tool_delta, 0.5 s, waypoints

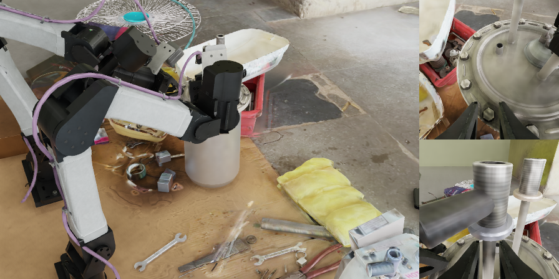R -7 561 1035, -18 5 98, 98 -4 18, 17. L -79 605 1055, 68 54 50, 59 2 -81, 19. Camera 859, 0 58 82, 100 0 0

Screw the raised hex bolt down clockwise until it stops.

R500496502503500499483 L497500503501500499501
